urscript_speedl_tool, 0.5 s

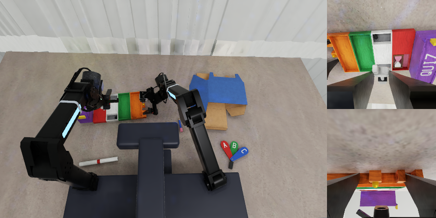R -99 932 540, -72 69 -10, 12 -1 -99, 78. L -270 752 438, -1 94 33, -100 1 -6, 22. Camera 945, 1 87 49, 100 -1 0

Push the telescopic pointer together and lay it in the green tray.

speedl(in_tool([-0.053, 0.006, 0.064, 0.06, -0.14, 0.05]), a=5) # right
rq_move(19) # right
speedl(in_tool([0.002, -0.032, 0.001, -0.01, 0.58, 0.01]), a=5) # left
rq_move(255) # left
